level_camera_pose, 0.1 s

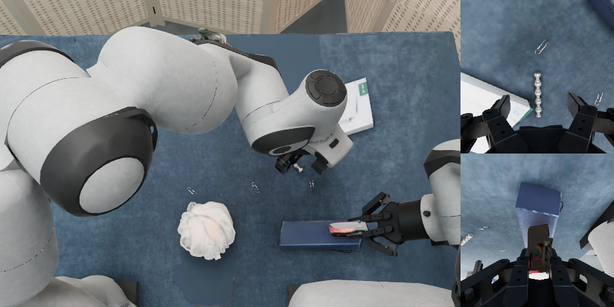R 266 930 160, -71 70 -1, 1 0 -100, 16. L 153 954 332, 0 100 0, -71 0 -71, 72. Camera 1017, 0 94 33, 100 0 0
R566732290429570499501500400016 L538739333500600500429500429072

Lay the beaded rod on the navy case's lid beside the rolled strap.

R566732290429570499501500400000 L538739333500600500429500429068
